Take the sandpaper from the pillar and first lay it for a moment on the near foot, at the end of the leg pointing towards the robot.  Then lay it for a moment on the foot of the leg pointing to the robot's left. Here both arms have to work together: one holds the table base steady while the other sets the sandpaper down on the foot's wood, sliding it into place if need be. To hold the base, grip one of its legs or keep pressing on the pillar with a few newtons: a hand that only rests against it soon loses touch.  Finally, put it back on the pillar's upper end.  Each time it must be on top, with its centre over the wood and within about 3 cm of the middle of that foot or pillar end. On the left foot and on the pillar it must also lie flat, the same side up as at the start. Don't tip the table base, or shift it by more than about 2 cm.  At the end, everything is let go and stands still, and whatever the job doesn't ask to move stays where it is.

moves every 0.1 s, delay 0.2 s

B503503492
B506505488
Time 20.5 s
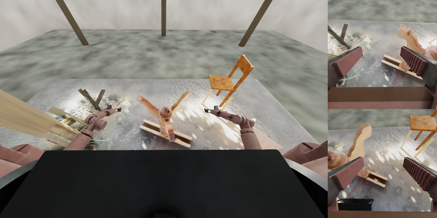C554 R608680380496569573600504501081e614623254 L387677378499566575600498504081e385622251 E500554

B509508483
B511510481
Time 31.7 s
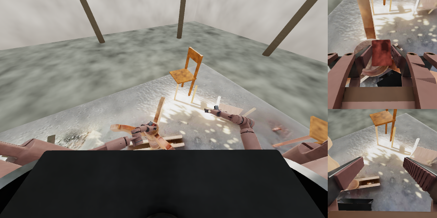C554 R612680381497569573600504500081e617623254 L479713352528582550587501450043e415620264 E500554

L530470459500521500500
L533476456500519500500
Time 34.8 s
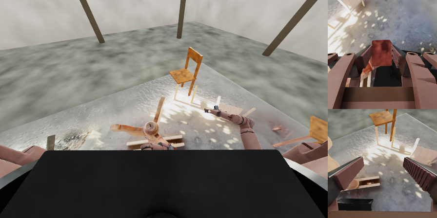C554 R612680381497569573600504500081e617623254 L526705290556582510517500401043e421620254 E500554

L500502500
L500502500
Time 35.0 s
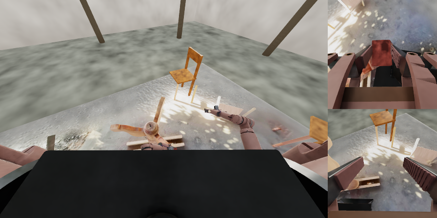C554 R612680381497569573600504500081e617623254 L526705290556582510517500401043e421620254 E500554

L500502501
hold
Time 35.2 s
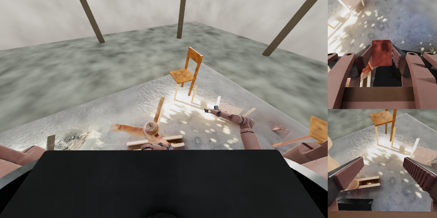C554 R612680381497569573600504500081e617623254 L526706290556582510517500401043e422620254 E500554

hold
hold
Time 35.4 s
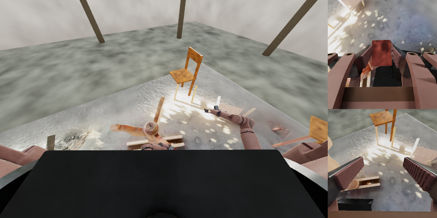C554 R612680381497569573600504500081e617623254 L526706290556582510517500402043e422620254 E500554

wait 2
L500500500500500500517
L500500500500500500517
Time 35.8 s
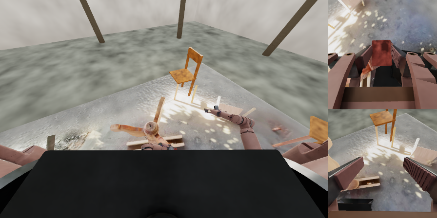C554 R612680381497569573600504500081e617623254 L526706290556582510517500402043e422620254 E500554

L500500500500500500512
hold
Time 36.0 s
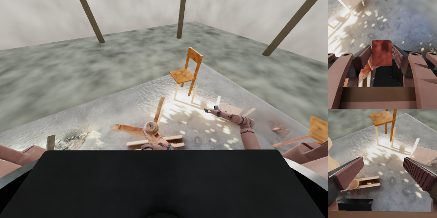C554 R612680381497569573600504500081e617623254 L526706290556582510517500402052e422620254 E500554

hold
hold
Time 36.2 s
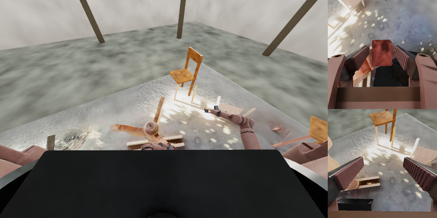C554 R612680381497569573600504500081e617623254 L526706290556582510517500402059e422620254 E500554

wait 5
L500500500500500500495
L500500500500500500495
L500500500500500500490
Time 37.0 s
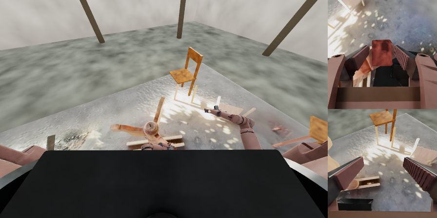C554 R612680381497569573600504500081e617623254 L526706290556582510517500402058e422620254 E500554

L500500500500500500490
L500500500500500500490
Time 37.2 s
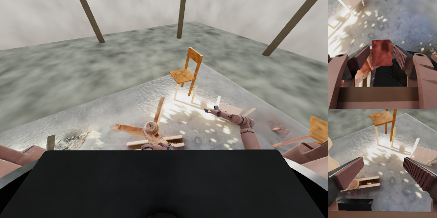C554 R612680381497569573600504500081e617623254 L526706290556582510517500402053e422620254 E500554

L500500500500500500490
L500500500500500500490
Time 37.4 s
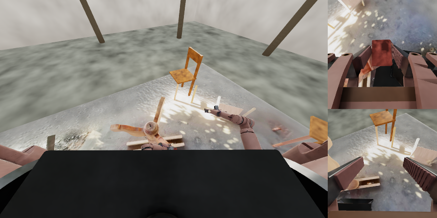C554 R612680381497569573600504500081e617623254 L526706290556582510517500402046e422620254 E500554

L500500500500500500490
L500500500500500500495
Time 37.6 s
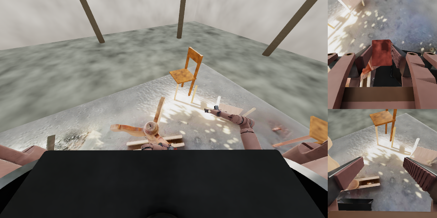C554 R612680381497569573600504500081e617623254 L526706290556582510517500402043e422620254 E500554

L500500500500500500495
L500500500500500500495
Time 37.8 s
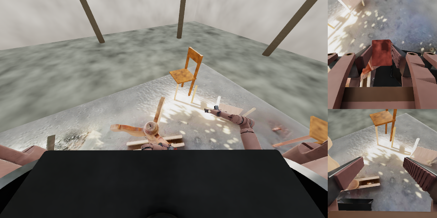C554 R612680381497569573600504500081e617623254 L526706290556582510517500402043e422620254 E500554

L500500500500500500505
hold
